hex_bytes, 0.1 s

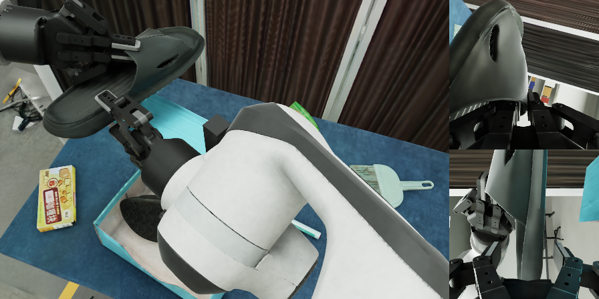R -155 453 340, -71 7 70, 4 100 -6, 60. L -141 410 429, 98 20 1, 19 -95 27, 8. Camera 859, 0 84 54, 100 0 0

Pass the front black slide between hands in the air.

800800800800800800C40800800800800800800FFF
